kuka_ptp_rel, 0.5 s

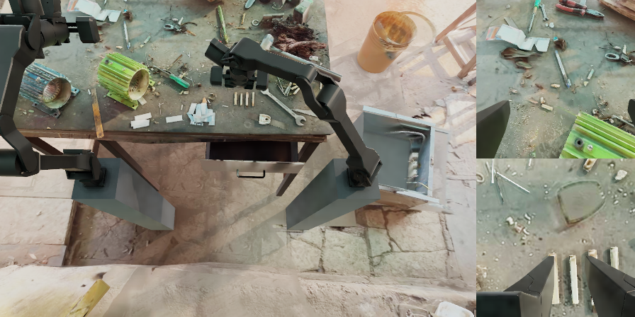R joints 56 137 123 -67 16 60, 320 -41 62, 32 -3 -95, -9 -100 0, 22. L joints -1 70 75 -44 0 -1, 355 423 283, 77 -2 -64, -1 -100 2, 86. Camera -263 -21 920, 34 -1 -94, 0 -100 1

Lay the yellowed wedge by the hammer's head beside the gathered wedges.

R: PTP_REL {A1 -7.18, A2 6.95, A3 8.83, A4 0.68, A5 3.69, A6 -1.76}
R: GRIP(26.2)
L: GRIP(86.0)
